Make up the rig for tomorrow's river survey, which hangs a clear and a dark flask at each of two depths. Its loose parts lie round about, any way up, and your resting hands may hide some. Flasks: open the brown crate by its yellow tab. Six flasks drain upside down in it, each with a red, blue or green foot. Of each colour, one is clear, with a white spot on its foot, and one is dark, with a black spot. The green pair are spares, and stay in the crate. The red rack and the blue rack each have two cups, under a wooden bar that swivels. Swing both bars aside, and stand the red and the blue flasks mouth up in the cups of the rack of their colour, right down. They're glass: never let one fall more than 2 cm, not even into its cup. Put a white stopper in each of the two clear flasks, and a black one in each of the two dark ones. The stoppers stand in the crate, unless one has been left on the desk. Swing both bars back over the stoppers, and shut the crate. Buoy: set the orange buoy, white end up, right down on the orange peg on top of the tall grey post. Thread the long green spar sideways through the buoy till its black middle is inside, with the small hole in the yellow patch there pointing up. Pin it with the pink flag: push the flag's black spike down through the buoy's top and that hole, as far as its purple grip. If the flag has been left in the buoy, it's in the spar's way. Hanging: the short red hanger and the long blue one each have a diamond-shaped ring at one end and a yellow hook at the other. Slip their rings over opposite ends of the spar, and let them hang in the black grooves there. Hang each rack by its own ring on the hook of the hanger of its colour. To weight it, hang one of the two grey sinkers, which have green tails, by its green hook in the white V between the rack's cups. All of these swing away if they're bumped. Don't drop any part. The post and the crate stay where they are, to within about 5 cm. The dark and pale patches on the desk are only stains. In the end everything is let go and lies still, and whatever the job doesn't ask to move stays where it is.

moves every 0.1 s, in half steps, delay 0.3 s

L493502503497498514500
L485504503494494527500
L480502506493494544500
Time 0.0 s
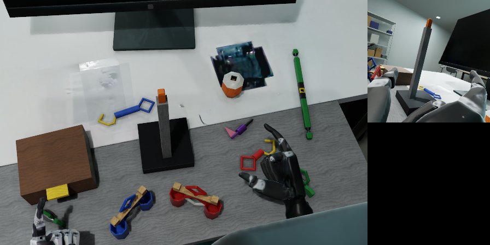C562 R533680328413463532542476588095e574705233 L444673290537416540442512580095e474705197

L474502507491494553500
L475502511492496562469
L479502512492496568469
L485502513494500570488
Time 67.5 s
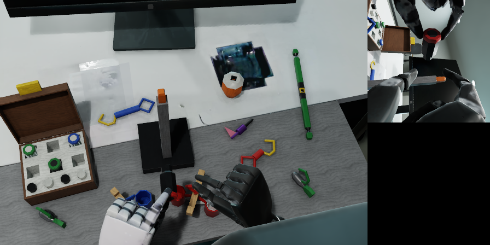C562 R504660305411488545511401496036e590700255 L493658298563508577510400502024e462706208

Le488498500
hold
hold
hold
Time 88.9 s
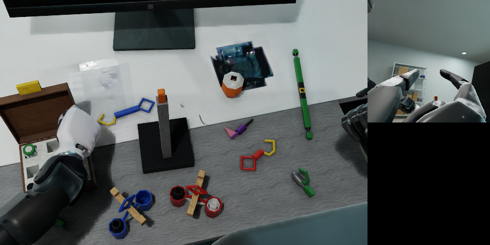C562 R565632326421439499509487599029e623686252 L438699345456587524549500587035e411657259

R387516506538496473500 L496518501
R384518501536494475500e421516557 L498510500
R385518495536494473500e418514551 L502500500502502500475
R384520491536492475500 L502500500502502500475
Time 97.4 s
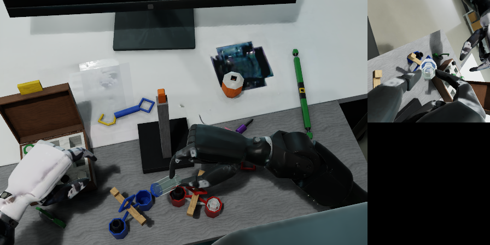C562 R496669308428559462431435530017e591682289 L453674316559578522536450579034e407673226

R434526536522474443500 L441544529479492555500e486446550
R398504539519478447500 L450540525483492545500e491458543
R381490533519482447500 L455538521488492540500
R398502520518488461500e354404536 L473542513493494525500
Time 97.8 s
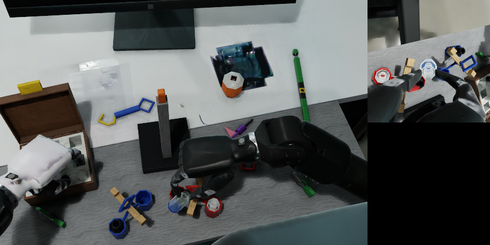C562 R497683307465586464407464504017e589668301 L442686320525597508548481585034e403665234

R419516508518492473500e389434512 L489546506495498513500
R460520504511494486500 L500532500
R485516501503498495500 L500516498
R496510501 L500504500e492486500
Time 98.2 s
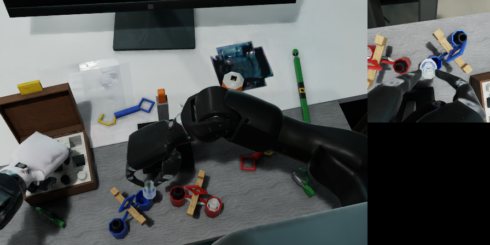C562 R479686313498596472400495492017e563652311 L434694323501600501546499589034e402660240

R500510502 Le492482500
R502510500e503490505
R500510500e503488505 L493494503
R504506503 L498498502
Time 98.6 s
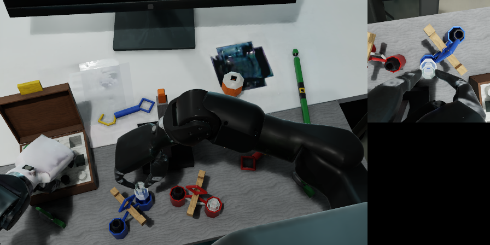C562 R476689313502597475400500491017e557650311 L435698323500600500547500588034e403661240

R501496504
R500496502
hold
hold
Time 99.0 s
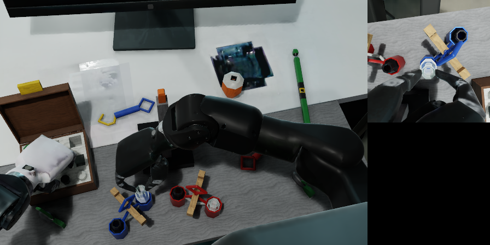C562 R476692313503597475400501490017e557649311 L435697323499600500547500588034e402660240

hold
hold
hold
hold
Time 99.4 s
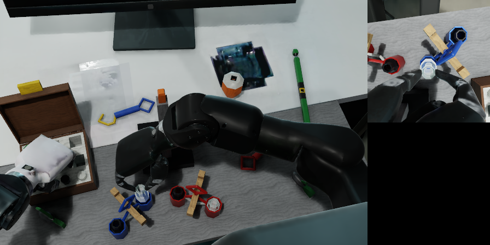C562 R476691313503597475400500491017e557649311 L435697323499600500547500588033e402660240

R502502502
R502506502500502502500
R502508502
R502510500
R500510498
R500510498e501490504
R500512500e501488504
R505512503
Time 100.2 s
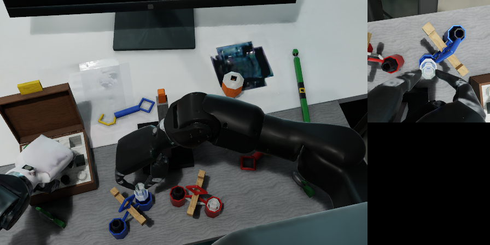C562 R476691313501597474400499492017e558649312 L435697323499600500547500588033e402660240

R504512503
R502516500
R500516500
R500516500
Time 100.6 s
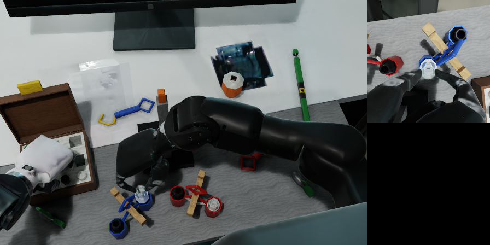C562 R476693313501597474400499491017e558648312 L435697323499600500547500588033e402660240

R502520500e498496502
R502520500e498494502
R504520501
R500514500
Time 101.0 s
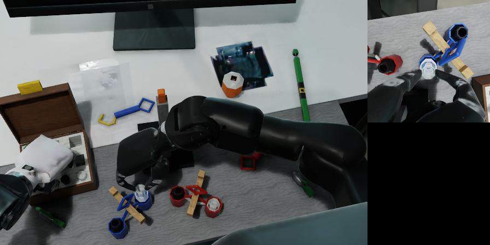C562 R476695314500597474400498492017e558648312 L435697323500600500547500588033e402660240

R500512500
R502516498
R500520498
R500518498e496494501
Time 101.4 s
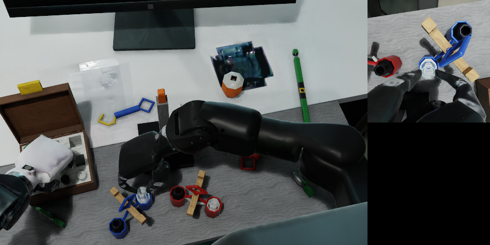C562 R476698314501597474400499493017e558649312 L435697323500600500547500588033e402660240

R502520498e496494501
R504520501
R501510504
R500506502
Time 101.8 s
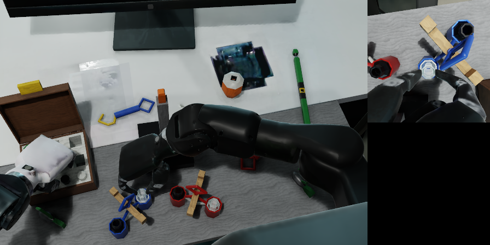C562 R476701313501597474400499492017e558649311 L435697323500600500547500588033e402660240

R500504500
hold
hold
hold
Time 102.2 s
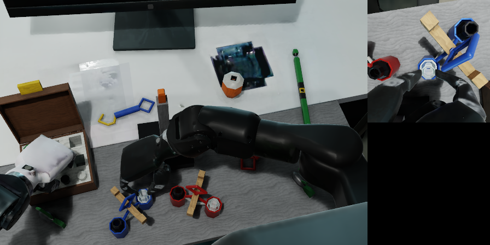C562 R476702314501597474400499493017e558649311 L435697323500600500547500588033e402660240

hold
R500502498500500500523 L496510499
R500502498500500500523 L494522499500502498500
R504484499500500500512 L496528497
R508470502 L499532496
R508458500 L501530496
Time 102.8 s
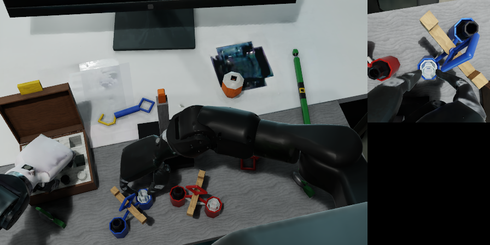C562 R476702314501597474400499493023e558649312 L434698324500600501547499588033e402660240

R511454506500502502500 L503528496e500498500
R507466504490508508500 L505520495e496492501
R504482503481516514500e532506504 L501512494
R505496505476520518500e535520499 L498504498498500502477
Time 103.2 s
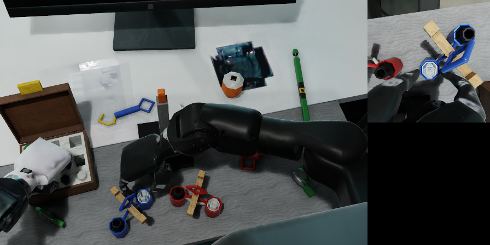C562 R477698313501596473400499492028e559647312 L433702324501600501547499588033e403661239

R511508506476520516500 L500504498498500502477
R511512506476520516500 L500502500500500500494
R511510508476522518500
R510508510476522518500
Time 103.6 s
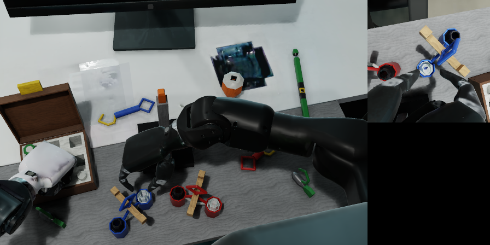C562 R477693313489592463401489501028e564647313 L434704323500600500548499588017e402660239

R513510515476522516500
R525514529471532521500 L500490500e493482503
R538518544466544526500 L498478500e489476504
R562528568464554525500 L500460502
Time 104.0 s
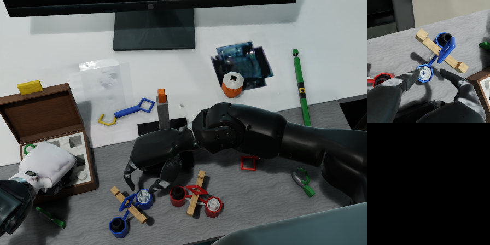C562 R477693313473583452404477514028e570655311 L434704323500600500548500588016e402660240

R580538588465560523500 L503444505
R603540607468566518500e595568442 L545438507502512498500
R619544618471570514500e599562436 L585438511503522496500
R500500500500500500500 L500500500500500500500
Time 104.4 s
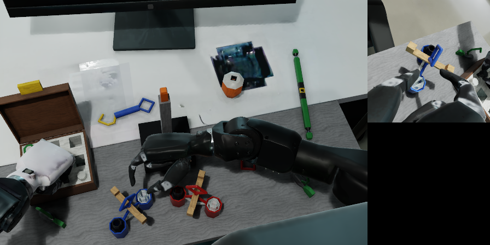C562 R478688314445561442416460537028e577664306 L434701323501600499547501588016e401657240

R500500500500500500500 L500500500500500500500
R485478513501504504500 L494508491
R495468513498508512500 L511492498
R503498505 L507492504
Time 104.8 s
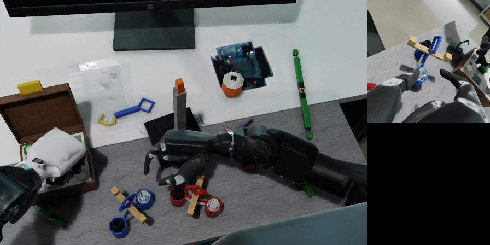C562 R482689317437554444422459548028e584670301 L440694324502600500552499585016e401655244

Re505492505 L504496501
R504502503e503492505 L504498501
R504502501 L504498501
L504498501
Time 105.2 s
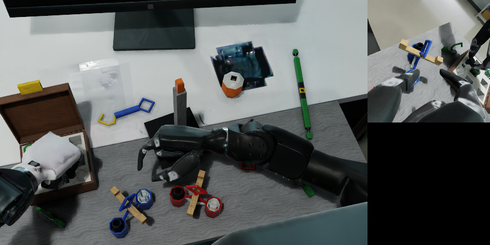C562 R480685319434552446425455549028e582670302 L439695323501600498551502586016e401654243

hold
hold
hold
hold
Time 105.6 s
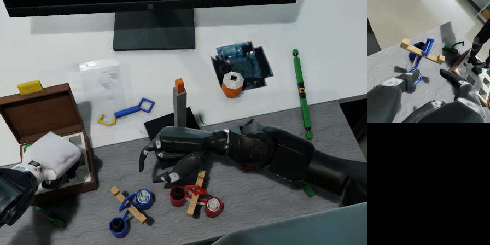C562 R481686318434552446425456550028e582669302 L439695323501600498551501586016e401654243

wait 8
R498488487
R499476475
R508464471496504501500 L524498501500506498500
R520462473492508500500 L551496502500512498500
R553476502484522499500 L583492503500522498500
R582492531476534499500 L600488502500526498500
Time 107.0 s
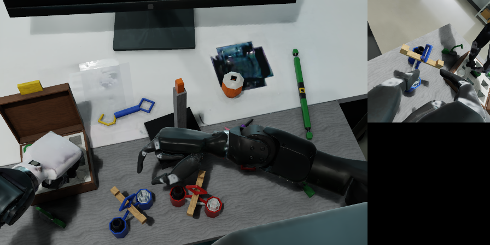C562 R480682316434552446425457551028e585669302 L440694323501600498552501585016e401655244

R605506544474540497500e599518453 L615484497500530498500
R616510544476540495500e600514449 L622480492502532498500
R613484525486532499500 L625476487504536499500
R609462514498526502500 L624474484504536501500
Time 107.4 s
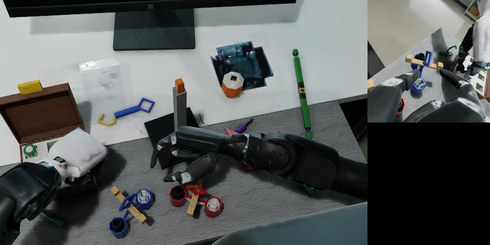C562 R489677318425546452435464567028e596669300 L455692323503600498563500578016e405656250

R575432505515516515500 L621476478505536503500
R544414503527510526500 L622478472505538503500
R521432508524508533500 L597510475504530501500
R513454517517510536500 L569542479504522503500
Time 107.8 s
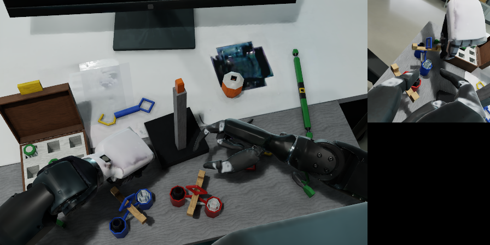C562 R509671323416541465451468581028e612669292 L478688321503600499578498562016e413658260

R511484525508512530500 L536544485500512502500
R510496520503512525500 L515532489
R506502511499508514500 L500518498
R502504502 L498516502e492492498
